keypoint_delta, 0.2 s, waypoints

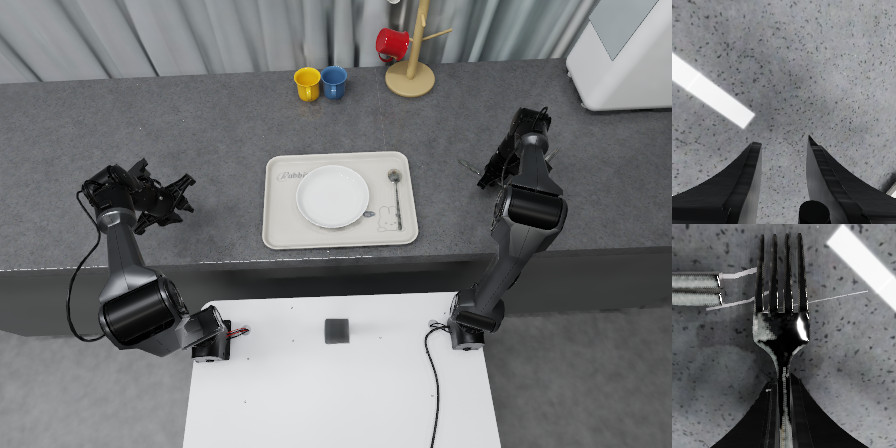R 389 826 548, 1 100 4, -72 4 -69, 5. L -370 758 424, 16 95 26, 72 -29 63, 29. Camera 840, -2 89 46, 100 2 0

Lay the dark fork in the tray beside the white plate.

R496467488503497517511500524 L500500500503498503497501497
